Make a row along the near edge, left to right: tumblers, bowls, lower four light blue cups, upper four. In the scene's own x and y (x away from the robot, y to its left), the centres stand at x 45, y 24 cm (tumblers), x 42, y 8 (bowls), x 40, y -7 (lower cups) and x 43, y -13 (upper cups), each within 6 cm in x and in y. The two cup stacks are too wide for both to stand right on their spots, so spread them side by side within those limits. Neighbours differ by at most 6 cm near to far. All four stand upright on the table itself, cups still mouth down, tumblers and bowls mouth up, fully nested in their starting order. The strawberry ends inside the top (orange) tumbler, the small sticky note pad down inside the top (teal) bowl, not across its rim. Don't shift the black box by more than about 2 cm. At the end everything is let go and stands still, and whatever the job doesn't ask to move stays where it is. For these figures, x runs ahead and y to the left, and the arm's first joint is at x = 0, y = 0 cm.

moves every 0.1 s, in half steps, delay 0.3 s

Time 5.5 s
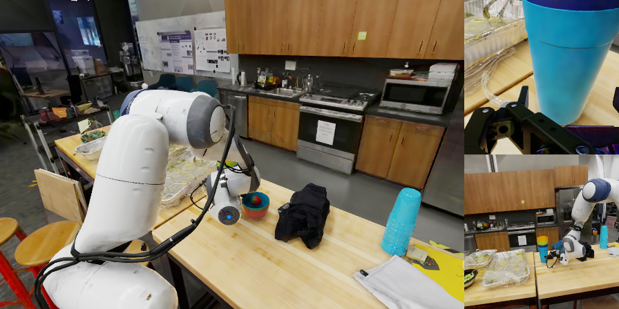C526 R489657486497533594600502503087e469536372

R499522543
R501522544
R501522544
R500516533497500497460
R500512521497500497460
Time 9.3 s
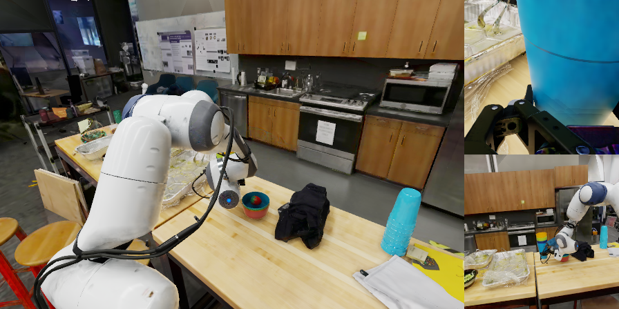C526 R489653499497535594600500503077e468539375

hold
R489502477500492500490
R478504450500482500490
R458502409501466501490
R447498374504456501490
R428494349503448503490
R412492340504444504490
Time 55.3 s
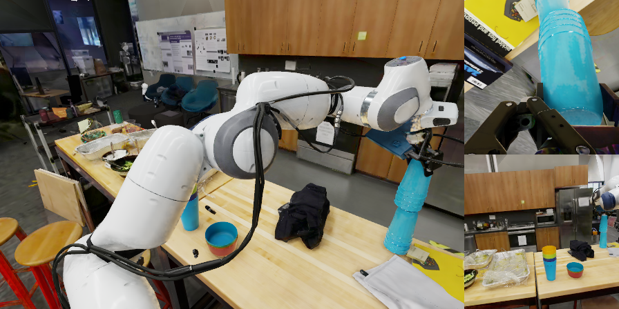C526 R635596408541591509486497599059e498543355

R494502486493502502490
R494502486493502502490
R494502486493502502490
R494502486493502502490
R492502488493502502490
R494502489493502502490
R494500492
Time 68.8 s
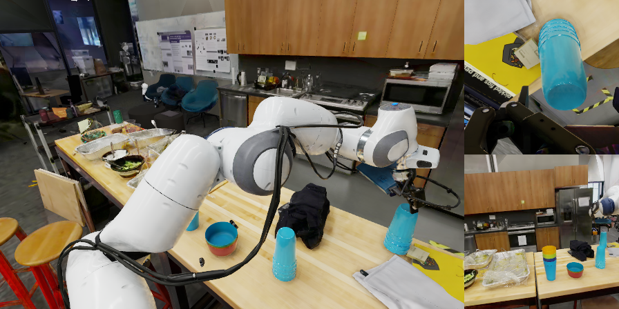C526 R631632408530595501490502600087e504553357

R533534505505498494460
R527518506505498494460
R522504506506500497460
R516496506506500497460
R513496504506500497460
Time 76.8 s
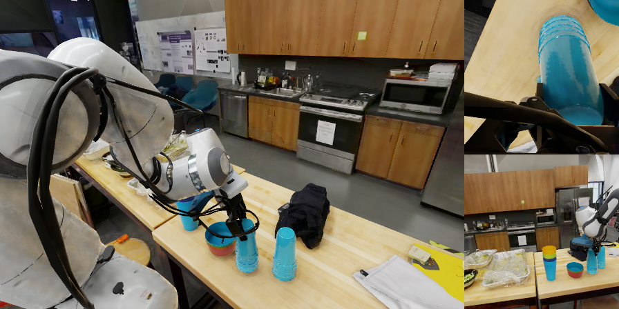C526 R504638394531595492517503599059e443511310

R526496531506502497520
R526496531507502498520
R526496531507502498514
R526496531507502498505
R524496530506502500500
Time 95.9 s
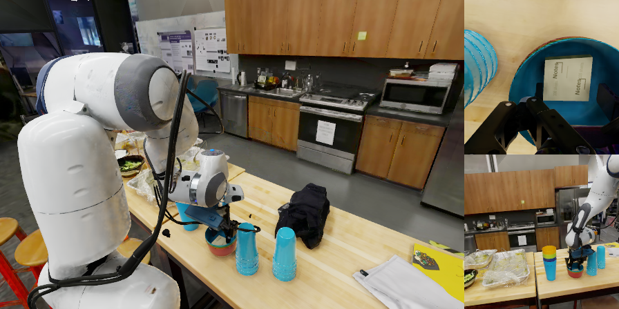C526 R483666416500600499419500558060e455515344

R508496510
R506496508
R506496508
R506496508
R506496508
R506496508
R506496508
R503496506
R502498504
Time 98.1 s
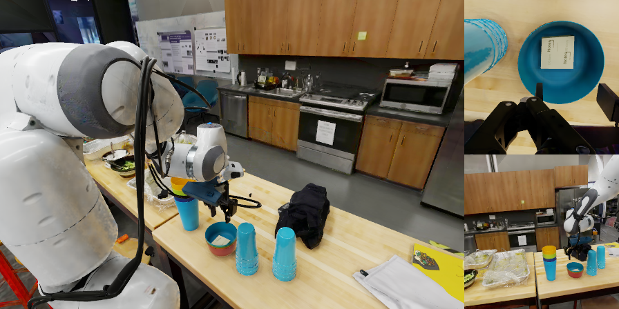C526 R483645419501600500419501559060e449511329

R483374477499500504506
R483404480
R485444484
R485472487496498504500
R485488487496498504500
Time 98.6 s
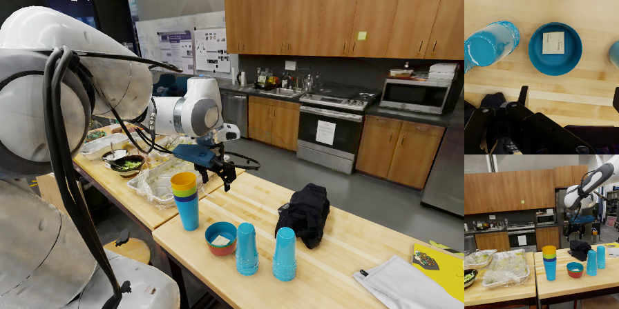C526 R483610416502600502420501560088e440511308

R485494487496498504500
R487494488496498504500
R488494486496498504500
R488494486496498504500
R487494488496498504500
R488494489
R488494489
R488494489
R488494489
R488494489
R490494491
R493494493
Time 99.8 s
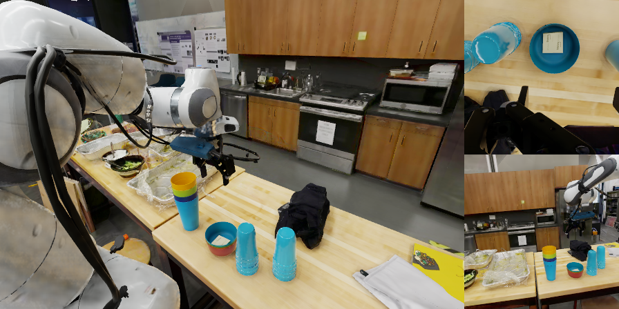C526 R482605416502600501420501560088e439512306

R496494496
R496496496
R497496497
R497496497
R497496497
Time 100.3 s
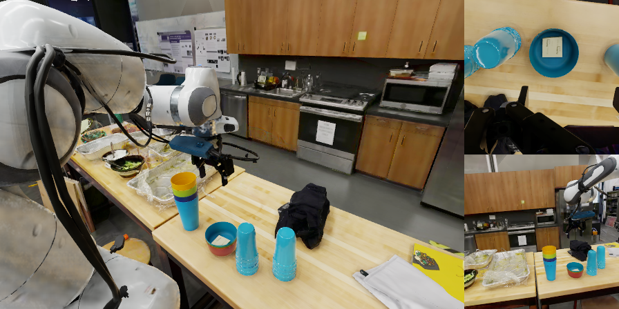C526 R481605415500600499420501560088e439512306

R497496497
R497496497
R497498497
R497498497
hold
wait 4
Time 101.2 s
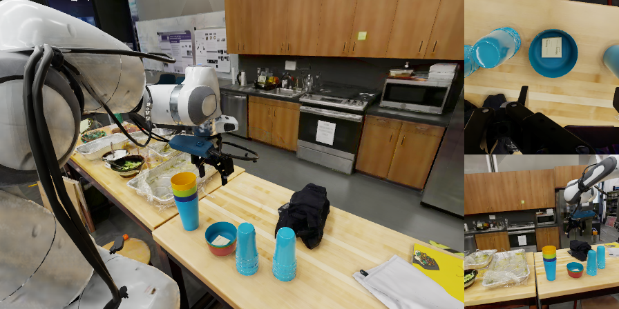C526 R481604415500600499420501560088e439512305

hold
hold
hold
hold
hold
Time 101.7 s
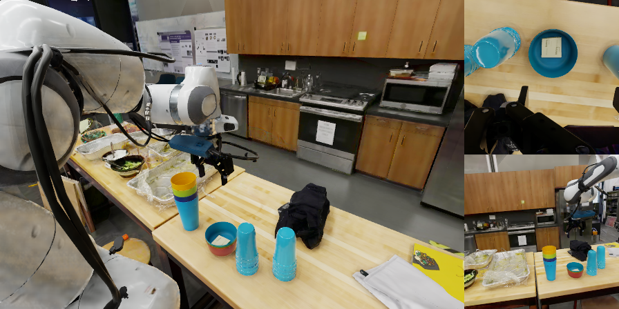C526 R481604415500600500420500559088e439512305

hold
hold
hold
hold
hold
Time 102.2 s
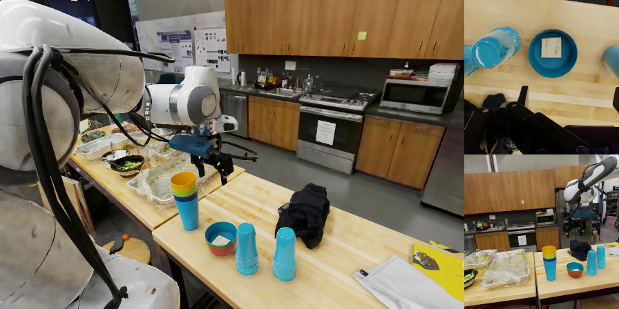C526 R481604415500600499419500559088e439512305

done
